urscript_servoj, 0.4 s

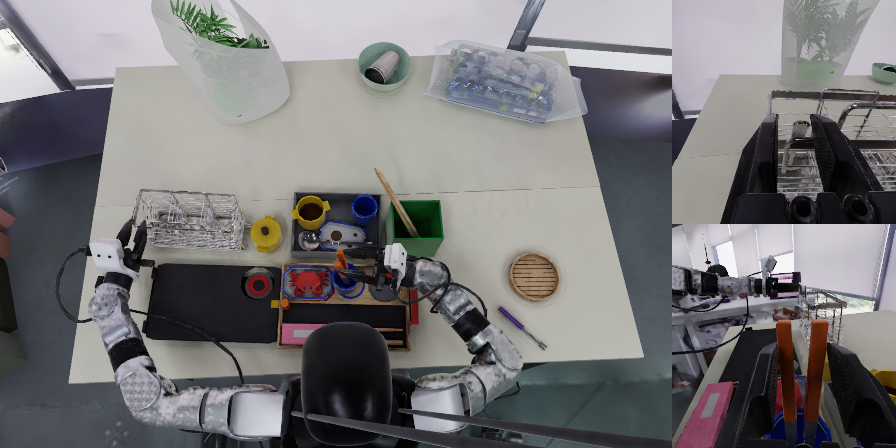R joints -31 -49 32 -10 59 -4 43, 267 -8 170, 20 97 9, 98 -20 -4, 32. L joints -17 76 -12 39 -82 -8 -39, 356 395 168, 98 -14 -11, -14 -99 7, 22. Camera -26 20 1103, 37 -1 -93, -3 -100 0
servoj([-0.5349, -0.8612, 0.5585, -0.1674, 1.0212, -0.0694, 0.7589]) # right
rq_move(157) # right
servoj([-0.2898, 1.3267, -0.2046, 0.6791, -1.4287, -0.1440, -0.6869]) # left
rq_move(187) # left

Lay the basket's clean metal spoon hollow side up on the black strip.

servoj([-0.5163, -0.8229, 0.5859, -0.1080, 0.9698, -0.1166, 0.7929]) # right
rq_move(255) # right
servoj([-0.2946, 1.3250, -0.2112, 0.6765, -1.4286, -0.1440, -0.6905]) # left
rq_move(188) # left
